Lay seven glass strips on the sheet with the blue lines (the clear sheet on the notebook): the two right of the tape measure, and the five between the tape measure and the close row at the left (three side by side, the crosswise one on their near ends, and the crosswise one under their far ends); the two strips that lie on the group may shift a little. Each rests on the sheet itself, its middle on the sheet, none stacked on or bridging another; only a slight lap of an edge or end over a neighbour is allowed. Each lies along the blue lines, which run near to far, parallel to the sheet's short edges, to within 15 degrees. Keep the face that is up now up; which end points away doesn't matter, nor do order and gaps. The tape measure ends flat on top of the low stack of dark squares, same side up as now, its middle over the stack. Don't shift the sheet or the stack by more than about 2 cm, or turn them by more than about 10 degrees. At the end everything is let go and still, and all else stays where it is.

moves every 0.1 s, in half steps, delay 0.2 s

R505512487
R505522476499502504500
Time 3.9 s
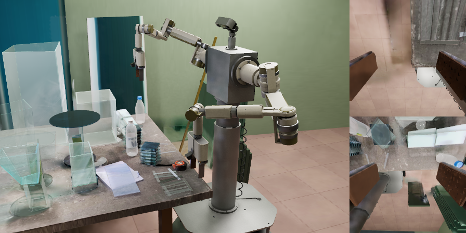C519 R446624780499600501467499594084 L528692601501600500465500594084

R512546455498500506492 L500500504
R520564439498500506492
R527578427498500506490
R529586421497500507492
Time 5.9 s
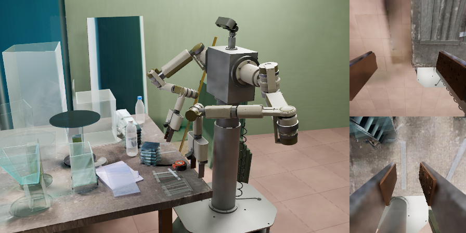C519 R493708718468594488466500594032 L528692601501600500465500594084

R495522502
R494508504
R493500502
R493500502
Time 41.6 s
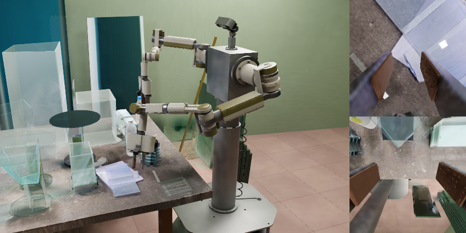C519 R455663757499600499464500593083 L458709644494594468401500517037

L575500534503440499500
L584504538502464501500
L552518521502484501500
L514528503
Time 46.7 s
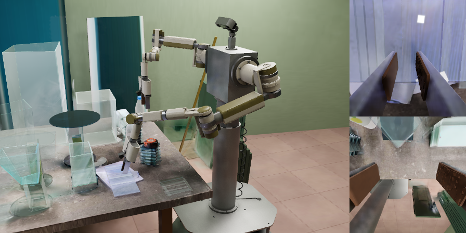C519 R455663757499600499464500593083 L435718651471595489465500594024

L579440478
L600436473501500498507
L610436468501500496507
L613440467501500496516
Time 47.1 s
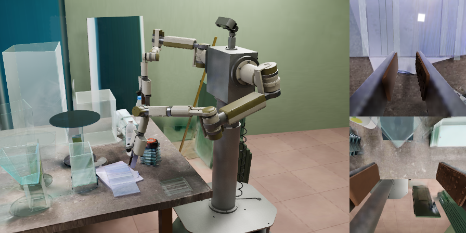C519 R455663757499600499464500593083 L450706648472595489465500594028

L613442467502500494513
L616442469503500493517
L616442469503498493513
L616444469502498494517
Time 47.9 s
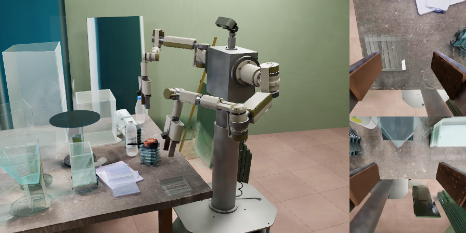C519 R455663757499600499464500593083 L499683637481598493465500594077

L544478486501500498500
L522490493
L505496498
hold
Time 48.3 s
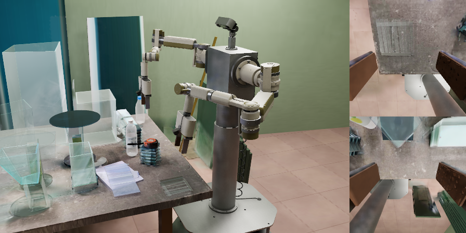C519 R455663757499600499464500593083 L510678634484598494465500594084

hold
hold
hold
hold
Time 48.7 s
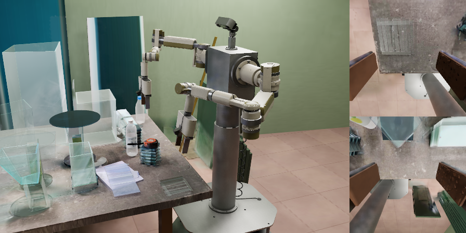C519 R455663757499600499464500593083 L510678634484598494465500594084

hold
hold
hold
hold
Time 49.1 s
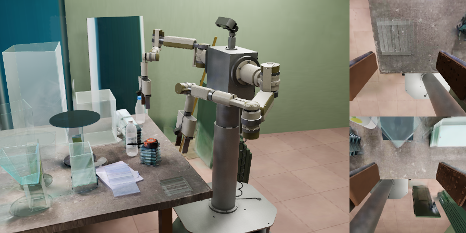C519 R455663757499600499464500593083 L510678634484598494465500594084

hold
hold
hold
hold
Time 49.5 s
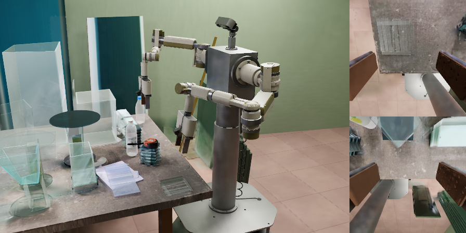C519 R455663757499600499464500593083 L510678634484598494465500594084

done
